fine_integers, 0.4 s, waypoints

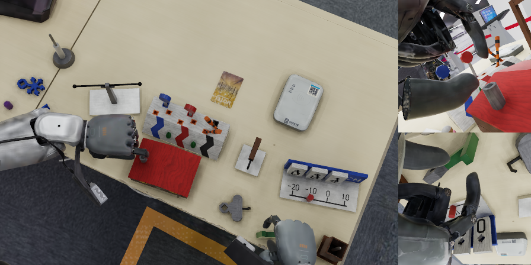R 302 -85 60, -16 30 -94, 77 63 7, 23, tips -45 149 34, -12 173 84, -19 121 31, -40 123 35, -59 115 34. L 322 241 95, 33 -35 -88, -34 82 -46, 26, tips 44 -120 86, 40 -152 120, 16 -111 61, -1 -116 67, -23 -112 66. Camera 140 -5 1228, 25 13 -96, 47 -88 0
30181,-8512,6006,-12016,-25868,-3025,2317,-4547,14947,3354,-1220,17319,8421,-1925,12061,3070,-3979,12337,3530,-5894,11545,3439,32168,24079,9488,-6141,27533,-6261,2599,4445,-11982,8616,4048,-15212,11960,1617,-11086,6086,-129,-11572,6727,-2256,-11242,6607

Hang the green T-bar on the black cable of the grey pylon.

29980,-7821,3861,-12029,-25861,-3018,2541,-4496,14974,3352,-1204,17241,8415,-1925,12061,3070,-3979,12337,3525,-5894,11545,3439,32159,24079,9477,-6139,27535,-6259,3102,4447,-11996,8571,4044,-15152,11945,1617,-11087,6086,-130,-11572,6727,-2256,-11242,6607
